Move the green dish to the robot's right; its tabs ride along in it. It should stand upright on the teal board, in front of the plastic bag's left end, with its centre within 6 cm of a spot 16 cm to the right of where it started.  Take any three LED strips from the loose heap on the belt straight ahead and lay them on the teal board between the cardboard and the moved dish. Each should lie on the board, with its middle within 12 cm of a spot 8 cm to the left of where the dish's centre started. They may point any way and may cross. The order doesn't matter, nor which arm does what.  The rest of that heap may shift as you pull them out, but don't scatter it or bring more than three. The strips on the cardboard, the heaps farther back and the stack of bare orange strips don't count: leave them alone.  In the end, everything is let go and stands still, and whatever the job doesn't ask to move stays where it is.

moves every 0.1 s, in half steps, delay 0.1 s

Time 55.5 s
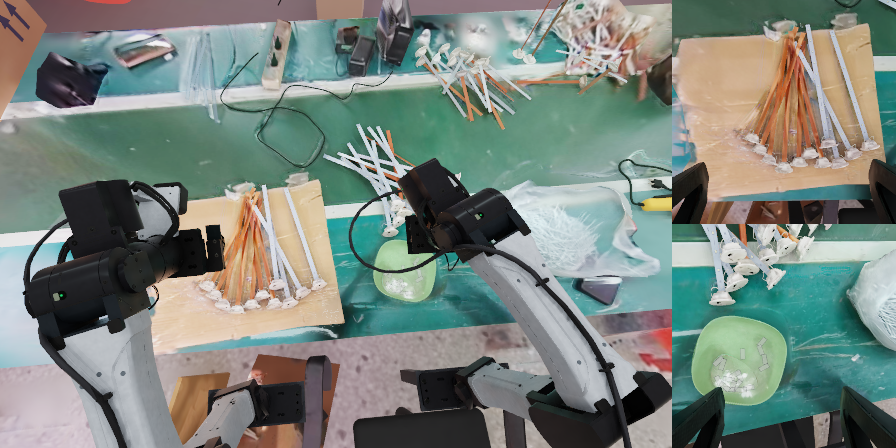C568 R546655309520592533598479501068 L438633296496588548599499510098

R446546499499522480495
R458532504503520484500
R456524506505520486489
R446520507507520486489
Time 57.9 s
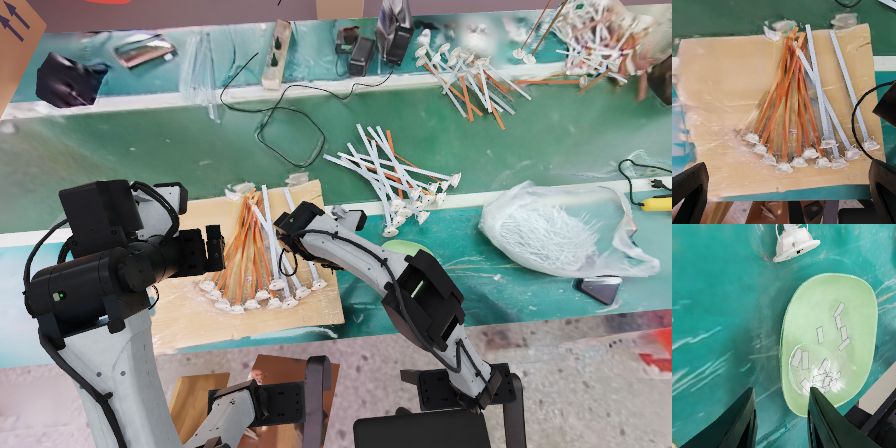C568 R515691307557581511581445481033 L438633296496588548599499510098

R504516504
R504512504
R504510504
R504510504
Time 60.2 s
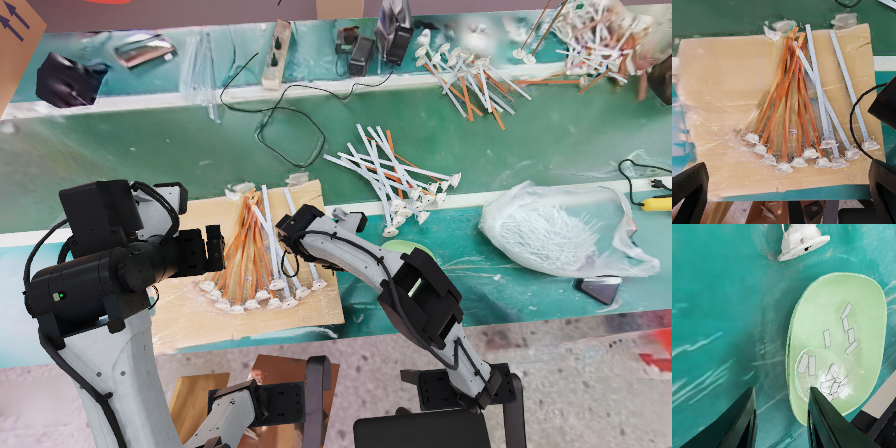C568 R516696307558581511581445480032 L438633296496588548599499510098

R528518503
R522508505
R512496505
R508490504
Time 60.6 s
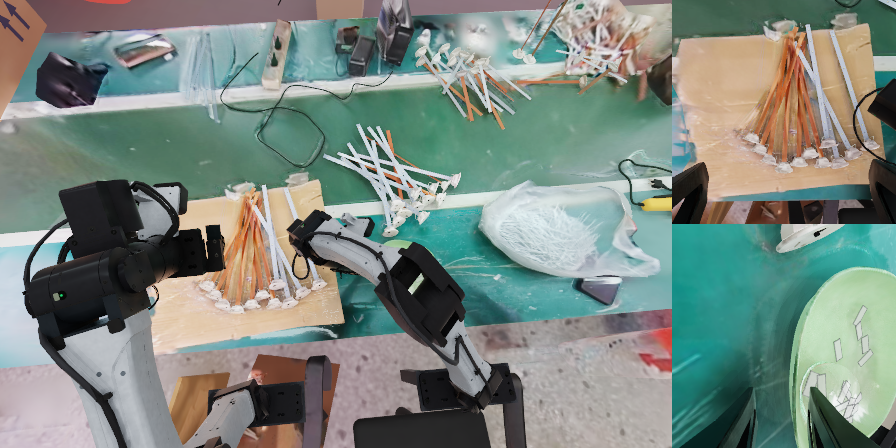C568 R521703307560579510579443479032 L438633296496588548599499510098

R504488504502496504500
R506488506502498506500
R506488506502498506500
R510492505
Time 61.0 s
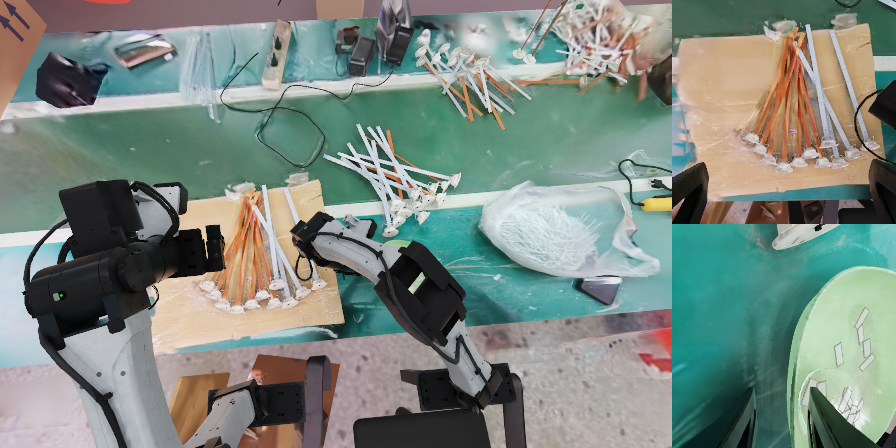C568 R523704307561579510579442479032 L438633296496588548599499510098

R506492502
R504492502
R502492500
R500492500
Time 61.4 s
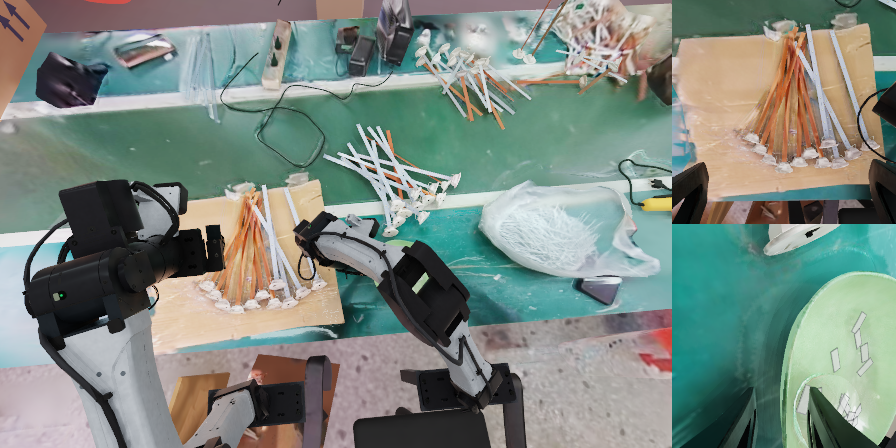C568 R524704307560579511579442479032 L438633296496588548599499510098

R500492500
R498492500
R498492500
R498492500
R498492500
R498492500
R498492500
R498492498
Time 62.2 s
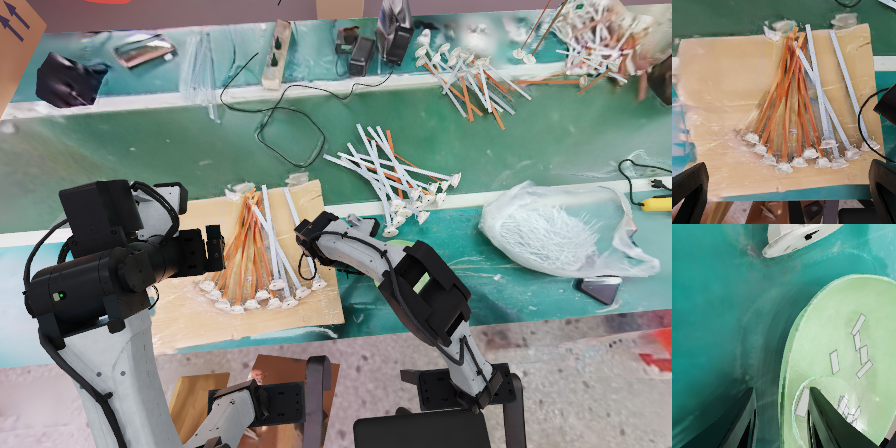C568 R524704308560579511579442479032 L438633296496588548599499510098

R496494498
R496492498
R494492500
R494492500
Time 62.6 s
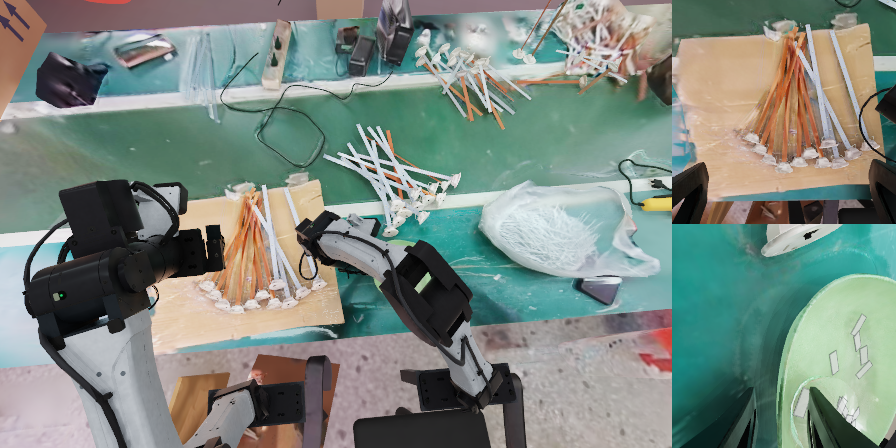C568 R525704308560580510580443480032 L438633296496588548599499510098

R494494500502500502495
R494494500502500502495
R494492500502500502490
R496492502502500502490
R494492502502500502490
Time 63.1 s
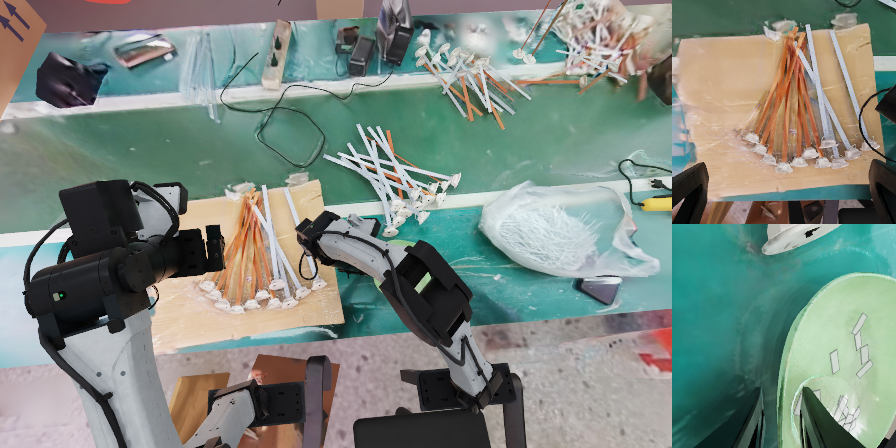C568 R524704307560580510580443480022 L438633296496588548599499510098

R494492502504500502490
R494492502504500502492
R494492502504500502494
R496492502502498502495
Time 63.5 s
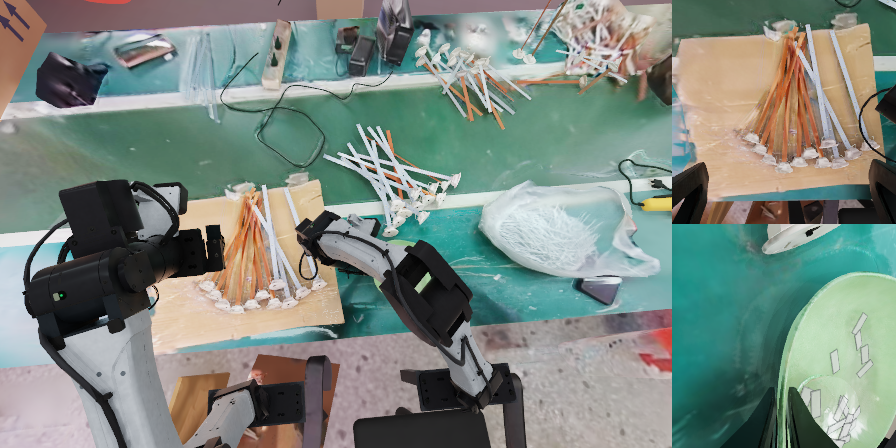C568 R524704307559580510580443480007 L438633296496588548599499510098

R496492502502498502495
R496492502
R496492502
R496492502
R498470498502500502505
R502450494
R524434491
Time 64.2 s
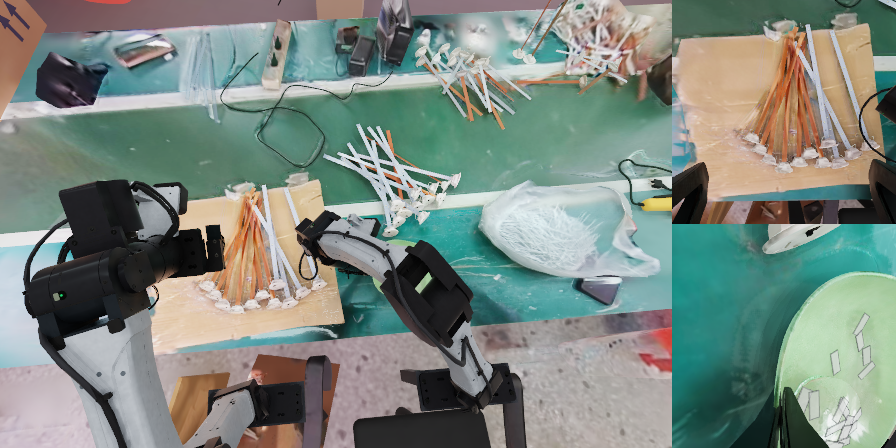C568 R525703307559580509580443480003 L438633296496588548599499510098

R545428490
R569446489
R583470492
R580488496502496494500
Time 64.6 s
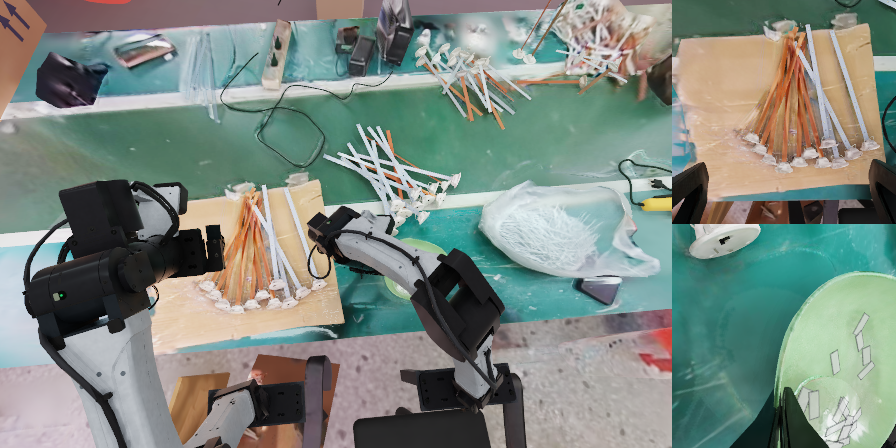C568 R532695305557582509581446478003 L438633296496588548599499510098

R580492498502494494500
R582488498502492494500
R580486500502492494500
R582486502502492494500
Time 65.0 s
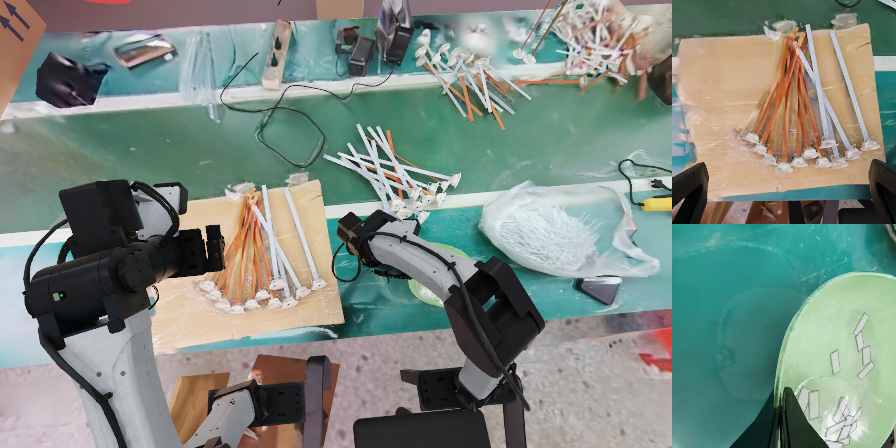C568 R546695303556582508581447477003 L438633296496588548599499510098

R582488502502492492500
R580490500500492492500
R566500501500490492500
R552510503500490492500
